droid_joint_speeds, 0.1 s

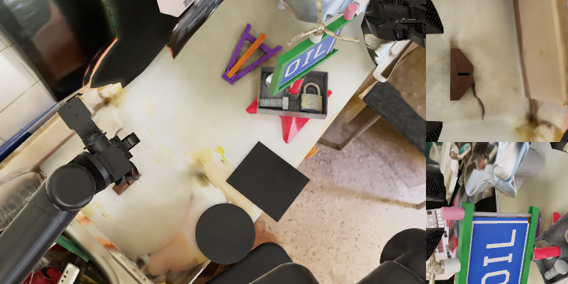R joints -124 -125 87 -128 102 -67 -22, 356 -504 358, 79 16 -59, -22 98 -2, 29. L joints -76 26 -94 -88 136 15 69, 516 38 67, 36 1 -93, 6 -100 1, 92. Camera 146 6 1040, 25 -18 -95, -57 -82 0

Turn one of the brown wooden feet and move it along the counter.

[0.00, 0.00, 0.00, 0.00, 0.00, 0.00, 0.00, 0.69, 0.01, -0.04, -0.02, 0.11, -0.03, 0.04, -0.08, 0.13]
